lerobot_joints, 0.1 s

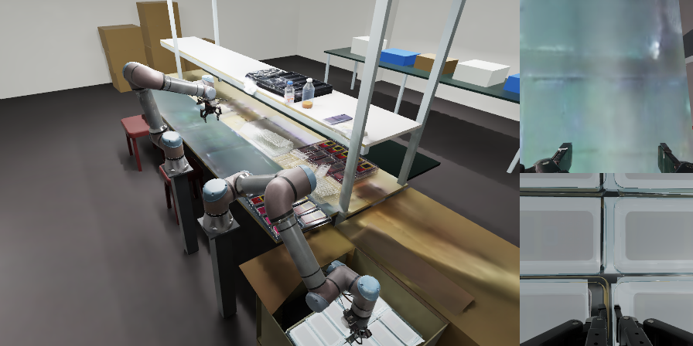R joints 10 -29 76 -137 -90 -80, 257 -1009 -173, 0 0 -100, 0 100 0, 9. L joints 101 -100 123 -113 -90 -72, 355 512 172, 0 0 -100, -99 10 0, 88. Camera -422 -1363 1048, 45 71 -55, 85 -53 0
{"right_j1.pos": 9.8, "right_j2.pos": -29.0, "right_j3.pos": 76.4, "right_j4.pos": -137.1, "right_j5.pos": -90.4, "right_j6.pos": -79.6, "right_grip.pos": 10, "left_j1.pos": 101.3, "left_j2.pos": -99.7, "left_j3.pos": 122.7, "left_j4.pos": -112.6, "left_j5.pos": -90.4, "left_j6.pos": -72.0, "left_grip.pos": 100}

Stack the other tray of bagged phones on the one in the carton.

{"right_j1.pos": 9.8, "right_j2.pos": -29.2, "right_j3.pos": 77.0, "right_j4.pos": -137.3, "right_j5.pos": -90.4, "right_j6.pos": -79.6, "right_grip.pos": 1, "left_j1.pos": 101.3, "left_j2.pos": -99.7, "left_j3.pos": 122.7, "left_j4.pos": -112.6, "left_j5.pos": -90.4, "left_j6.pos": -72.0, "left_grip.pos": 100}
